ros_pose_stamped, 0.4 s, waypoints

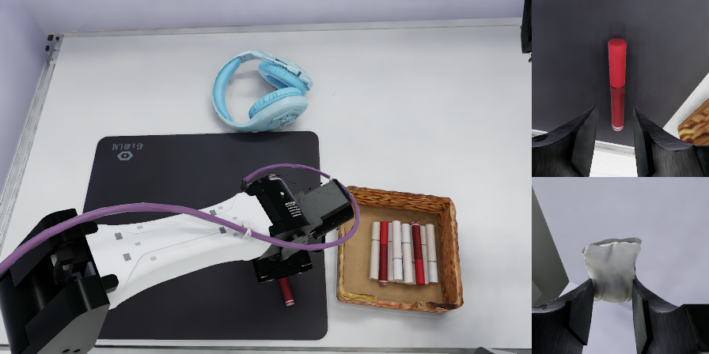R 417 -309 419, 93 3 37, 37 -7 -92, 37. L 181 -7 37, 18 7 -98, 28 -96 -2, 34. Camera 10 -17 737, 44 5 -89, 2 -100 -4
right_pose: {position: {x: 0.4167, y: -0.3089, z: 0.4185}, orientation: {x: -0.418, y: 0.372, z: -0.601, w: 0.570}}
right_gripper: {position: 0.0373}
left_pose: {position: {x: 0.1812, y: -0.0072, z: 0.0373}, orientation: {x: -0.985, y: -0.142, z: -0.096, w: 0.024}}
left_gripper: {position: 0.0337}

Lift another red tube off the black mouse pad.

right_pose: {position: {x: 0.4166, y: -0.3089, z: 0.4179}, orientation: {x: -0.420, y: 0.373, z: -0.596, w: 0.574}}
right_gripper: {position: 0.0000}
left_pose: {position: {x: 0.1824, y: -0.0089, z: 0.0231}, orientation: {x: -0.985, y: -0.139, z: -0.096, w: 0.024}}
left_gripper: {position: 0.0341}
